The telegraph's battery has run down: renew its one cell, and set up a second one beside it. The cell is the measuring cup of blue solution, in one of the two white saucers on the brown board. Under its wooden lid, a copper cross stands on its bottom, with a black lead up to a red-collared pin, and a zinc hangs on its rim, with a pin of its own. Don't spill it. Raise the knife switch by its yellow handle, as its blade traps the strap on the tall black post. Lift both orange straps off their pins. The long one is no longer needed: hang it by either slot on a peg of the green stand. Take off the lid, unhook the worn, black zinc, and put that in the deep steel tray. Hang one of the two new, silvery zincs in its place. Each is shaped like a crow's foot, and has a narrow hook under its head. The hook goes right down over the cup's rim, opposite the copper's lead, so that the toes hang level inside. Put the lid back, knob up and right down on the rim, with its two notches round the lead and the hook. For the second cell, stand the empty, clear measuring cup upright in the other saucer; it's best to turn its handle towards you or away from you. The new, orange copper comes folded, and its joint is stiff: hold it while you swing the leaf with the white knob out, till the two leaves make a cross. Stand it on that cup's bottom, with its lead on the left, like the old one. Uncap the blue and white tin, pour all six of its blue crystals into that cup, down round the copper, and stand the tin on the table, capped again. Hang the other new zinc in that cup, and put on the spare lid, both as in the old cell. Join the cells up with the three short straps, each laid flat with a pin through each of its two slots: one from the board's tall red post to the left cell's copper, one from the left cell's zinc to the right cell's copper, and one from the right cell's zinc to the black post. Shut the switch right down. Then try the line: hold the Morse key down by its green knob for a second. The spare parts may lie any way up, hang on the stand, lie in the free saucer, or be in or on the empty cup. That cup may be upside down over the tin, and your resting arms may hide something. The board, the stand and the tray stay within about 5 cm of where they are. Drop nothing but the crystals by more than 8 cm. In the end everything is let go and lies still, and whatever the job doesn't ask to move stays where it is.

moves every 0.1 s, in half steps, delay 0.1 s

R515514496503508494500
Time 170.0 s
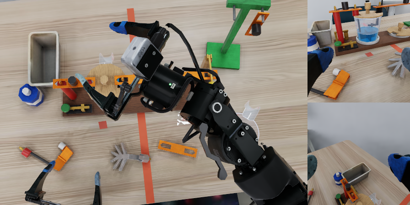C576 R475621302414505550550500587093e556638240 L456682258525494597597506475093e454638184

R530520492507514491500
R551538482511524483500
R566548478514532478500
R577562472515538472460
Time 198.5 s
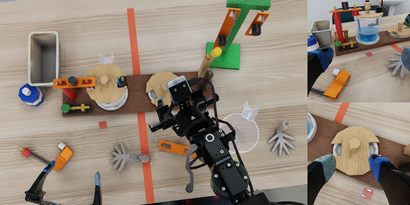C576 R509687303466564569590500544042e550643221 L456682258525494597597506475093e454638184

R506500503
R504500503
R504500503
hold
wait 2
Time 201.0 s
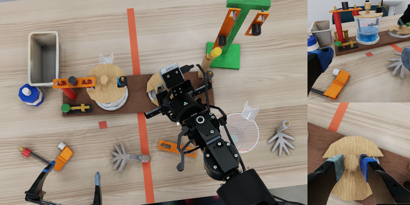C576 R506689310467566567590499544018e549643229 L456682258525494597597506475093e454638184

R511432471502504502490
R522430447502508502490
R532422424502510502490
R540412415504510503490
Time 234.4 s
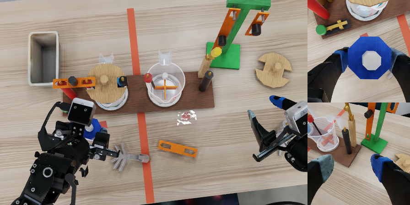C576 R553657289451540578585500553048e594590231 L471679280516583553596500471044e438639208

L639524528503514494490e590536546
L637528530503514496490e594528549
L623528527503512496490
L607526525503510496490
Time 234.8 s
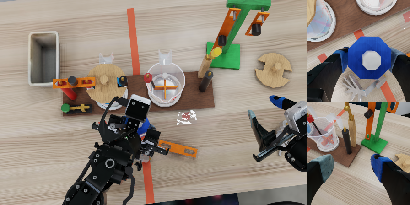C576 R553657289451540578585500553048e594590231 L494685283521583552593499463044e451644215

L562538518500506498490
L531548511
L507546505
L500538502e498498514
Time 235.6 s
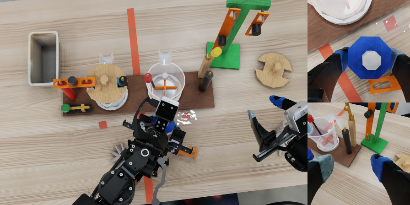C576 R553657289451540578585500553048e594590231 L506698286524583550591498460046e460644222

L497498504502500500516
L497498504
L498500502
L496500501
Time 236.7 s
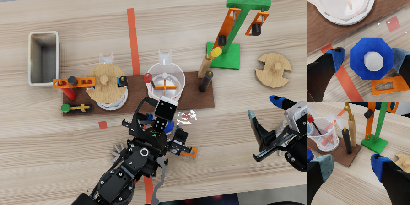C576 R553657289451540578585500553048e594590231 L505696287525580554591499460061e459644221

L501468492524498490500
L500472486522500491500
L498482488513500494500
L500492490
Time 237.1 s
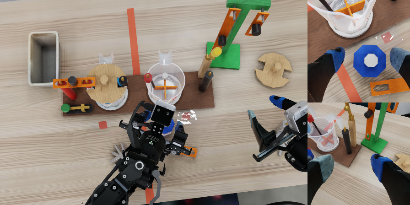C576 R553657289451540578585500553048e594590231 L505690287529569567592500460061e456645217

L499498494500500500460e490498502
L501500496500500500460e491498505
L500500498500500500460
L500498500500500500472
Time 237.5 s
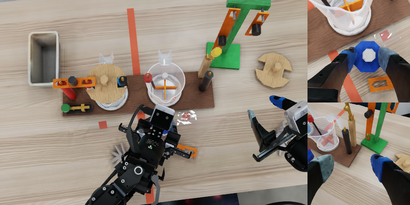C576 R553657289451540578585500553048e594590231 L505690286529569567592499460016e455645216

L500500500500500500486
L500500500500500500485
L500500500498500500485
L500486500
L500468500
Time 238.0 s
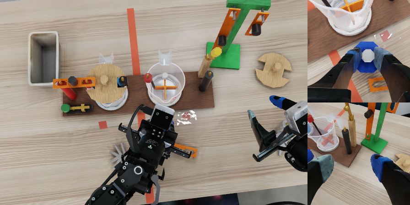C576 R553657289451540578585500553048e594590231 L505689286529569566592499460016e454645216

L502458502
L500456502
L500472502
L499488504
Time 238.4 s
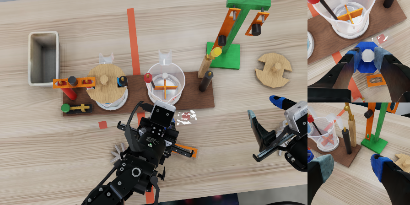C576 R553657289451540578585500553048e594590231 L506682286530569566592499461016e453644217

hold
hold
R481514495498502500500 L479496495502500500490
R463528490494504497500 L461492488504500501490
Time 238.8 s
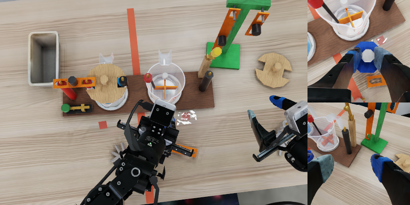C576 R552659288453542578585499553048e594593229 L504681286529568567592499460016e450644215

R432546481492508499500 L429488477506498499490
R412556478492510499500 L408484467507498497490
R397566476491514503520 L388482462508496499490
R391572473490514500520 L381482459508496499490
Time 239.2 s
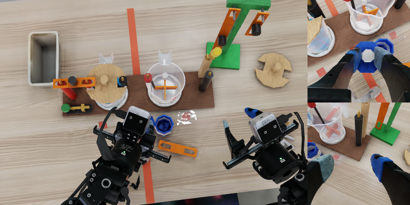C576 R540669284458548577588498548052e591607223 L491677283530564571592499462016e441640209

R389574471488512500511 L389486460506498499490
R393578471488512498500 L398488464506498501490
R404572477488512498500 L428492470e462452456
R414566480488510498500 L449498476502500502490e477466468
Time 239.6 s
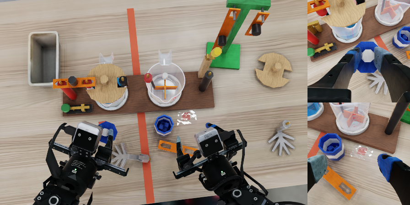C576 R516686278467555577592500539066e576629218 L469673277529558576593501463016e427630198

R443548501494506497500e429548485 L478500486
R467536517e445532487 L491504491
R493518517 L499502496
R503510507
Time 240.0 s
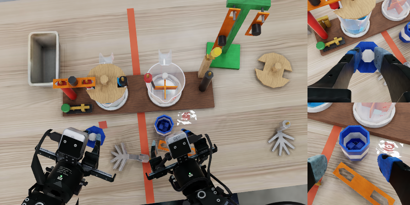C576 R508693278469558576593501537066e566637216 L467673275530558576593500464016e424626195

R501502504
hold
hold
hold
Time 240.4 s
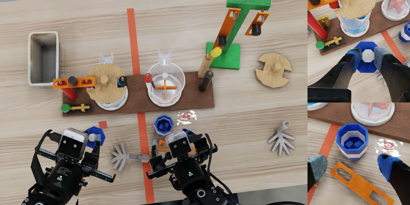C576 R508693278470558576593500537066e565638216 L467673275530558576593500464016e424626195

hold
hold
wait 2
R494508513
R488518526498498502500
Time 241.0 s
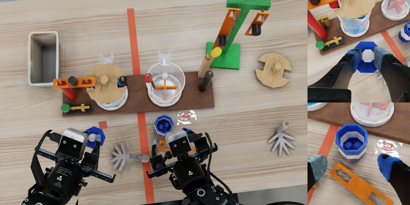C576 R508694279470558576593500538066e564638217 L466673275530558576593500463016e424626195

R487522534
R491524533
R492520525e470512508
R493514519e475510502
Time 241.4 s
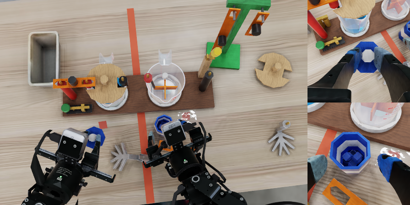C576 R505698286468558575592501539066e560640221 L466673275530558576593500463016e424626195

R496508512
R499506506
R500502502502500500460
R500500500502500500460
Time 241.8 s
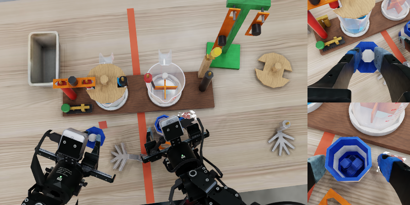C576 R505700287469558575593501538053e557641221 L466673275530558576593500463016e424626195

R500500500500500500460
R500500500500500500460
R500498500500500500460
R500500500500500500460
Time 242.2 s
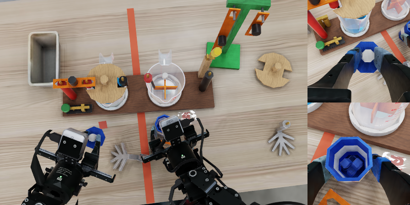C576 R505700287469558575592501538044e557641221 L466673275530558576593500463016e424626195

R500484500
R500468500
R500448500502498498490
R501440496503494494490
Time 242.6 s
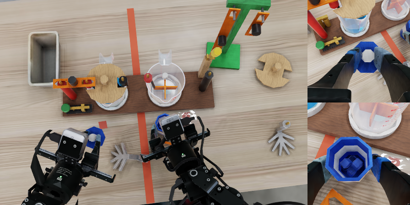C576 R506695287470559575593500538044e561640221 L466673275530558576593500463016e424626195

R508430487505480481490
R514426478505466468490e556470505
R518422474504460462490e559464509
R520418477504462462490
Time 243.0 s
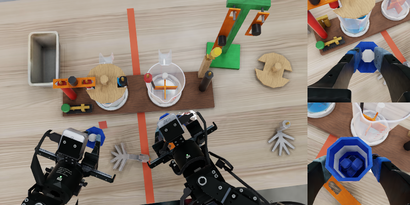C576 R509682283469565569581480555044e570635223 L466673275530558576593500463016e424626195

R520422487506460462490
R515426494506458462490
R514438516508458461490
R511446534508458461490
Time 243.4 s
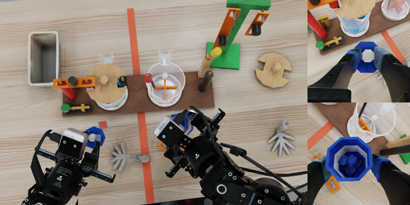C576 R513669282470573562553459574044e577628231 L466673275530558576593500463016e424626195

R512464563506462459490
R509476582506462460490
R512490603506462459490
R511496613506462459490
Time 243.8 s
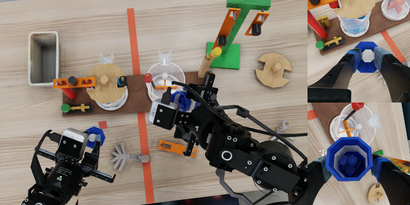C576 R515664297475579556514446583044e576624244 L466673275530558576593500463016e424626195

R508498604506468464490
R508500592503472468490
R506502564502480476490
R505500545502488484490e488466541
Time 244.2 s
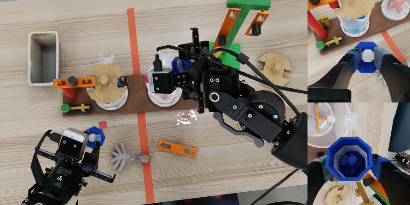C576 R517664315482582554485444581044e570621255 L466673275530558576593500463016e424626195

R499502518499494492490e496472526
R503500507
hold
hold
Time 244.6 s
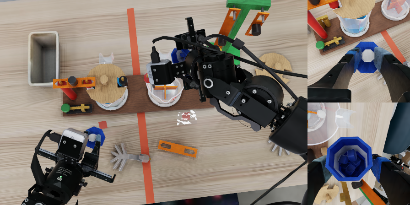C576 R517665317482583553480444581044e568618259 L466673275530558576593500463016e424626195

hold
R504500503510500489490
R504502503517498480490
R497506495520496475490
R489508492522496473490
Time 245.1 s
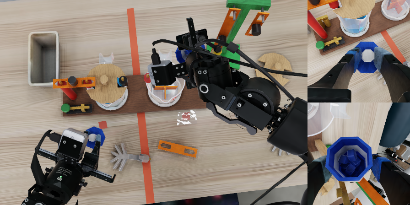C576 R519665319494579562473439575044e567619260 L466673275530558576593500463016e424626195

R487510490520496473490e477510506
R487510490520496473490e475514506
R489508492521496471490
R489508492521498471490
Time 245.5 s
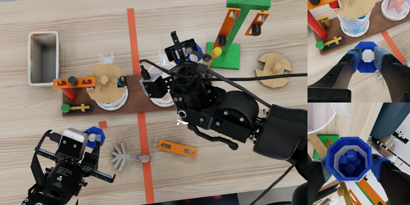C576 R518666318508567574459435564044e562622260 L466673275530558576593500463016e424626195

R491510491521500469490
R489512490521500471490e462538484
R487510490521498471490e463540476
R492514487519500471490
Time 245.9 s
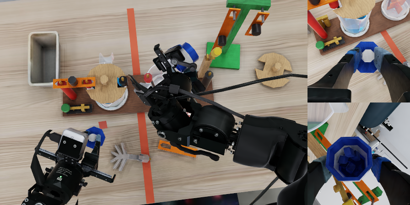C576 R516668317520551583444436553044e555627259 L466673275530558576593500463016e424626195

R493510491521502471490
R491508493521500469490
R489512490519500469490e460530473
R491510491521500469490e461532468
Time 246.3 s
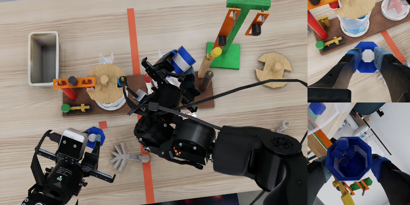C576 R515668317529534590433441544044e549631257 L466673275530558576593500463016e424626195

R496516487516502474490
R497510491516502478490
R497504495508500487490
R497502495
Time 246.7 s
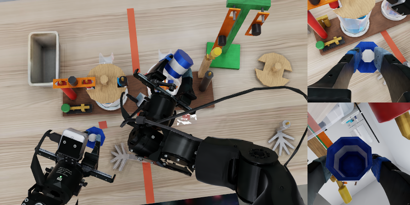C576 R514670316534518592424448538044e542635253 L466673275530558576593500463016e424626195

Re500506490
Re500506490
R501504496
hold
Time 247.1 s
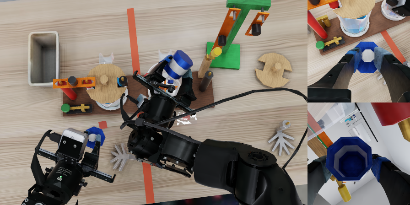C576 R515670316534517593423449538044e542635252 L466673275530558576593500463016e424626195

hold
R502496502490500513490
R505492505482500526490
R511480508473500540490
R514472512466500547490e559490501
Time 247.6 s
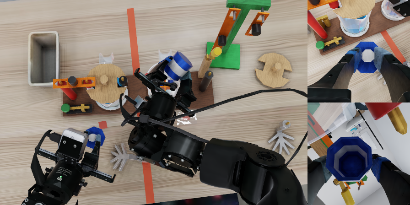C576 R515670315530536589431443546044e547635252 L466673275530558576593500463016e424626195

R512470504468502552490e557488497
R510478489469504554490
R504490476468502552490
R505490470468502552490
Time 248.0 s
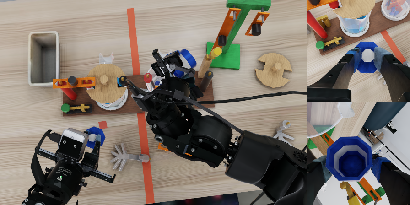C576 R515667313515562577452436560044e557632252 L466673275530558576593500463016e424626195

R505492468468502552490e559472497
R507492469468504552490e565462500
R510488475470504548490 L515488504498508502490
R504490472470504550490 L529476511497514504490
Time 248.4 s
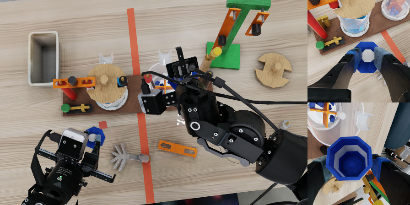C576 R514667304484582554480443580044e569627249 L467673274530560574593500462016e424627197

R505492470470506550490 L551448524499524504490
R503496468468504550490e553460486 L566434531497532504490
R497496469468504550490e546456491 L583414541499538504490
R498498471469504546490 L592404547501542504490
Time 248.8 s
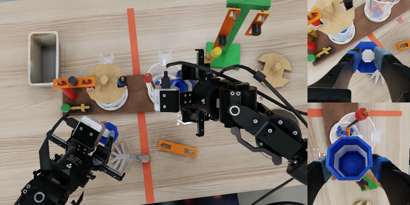C576 R512665297453581535501461592044e577622246 L478664278542566562583500444016e426629206

R485504467466504547490 L594402547504542503490
R477508464464504547490 L586408546504538503490
R459508467467504543490 L573442540504532503490
R444510469471504542490e487512508 L561472536504526503490
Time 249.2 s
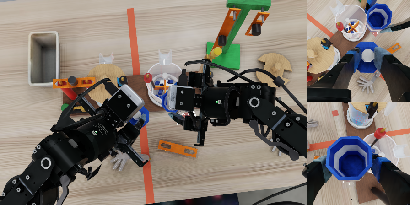C576 R508665290431570519511484598044e580621244 L493650284555568549567500426016e431633223

R441508475479502533490e486508514 L535508520500516502490
R458512481487500516490 L517522511500506500490
R477502494495502507490 L504520503
R492496501 L502510500
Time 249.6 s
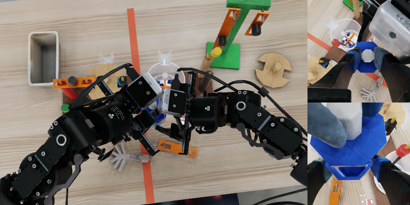C576 R498667285419557511514500599044e577623245 L499651288558569544560501420016e435634230

hold
hold
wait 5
L501510496501500496490
L503522492499500492490
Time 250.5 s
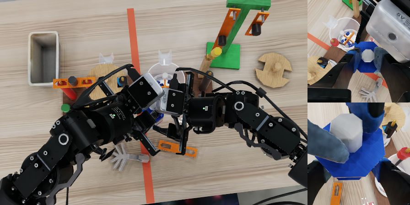C576 R498667285419557512514500599044e577623245 L500651288560567544559501419016e435634229

L499532492
L495532495
L496520497
L496514497
